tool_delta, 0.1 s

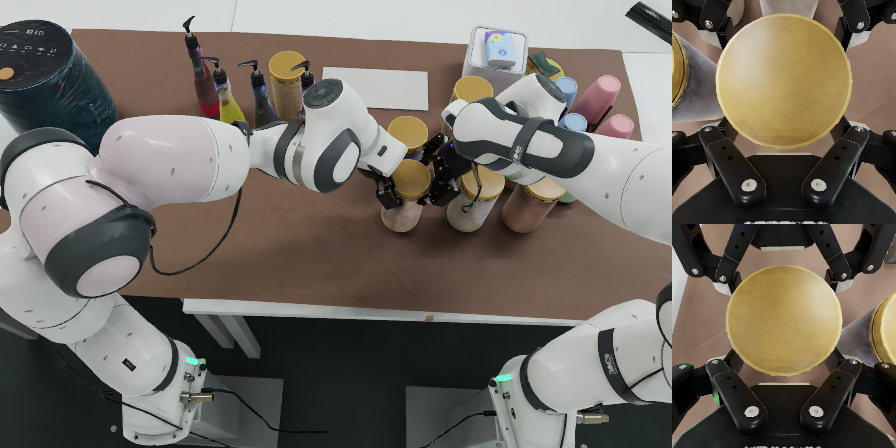R 178 937 555, -52 85 -5, -5 3 100, 83. L 131 939 552, 44 90 1, 7 -2 -100, 83. Camera 1077, 0 90 44, 100 0 0

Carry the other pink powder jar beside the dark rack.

R493504503497504499489 L504494509500500503489
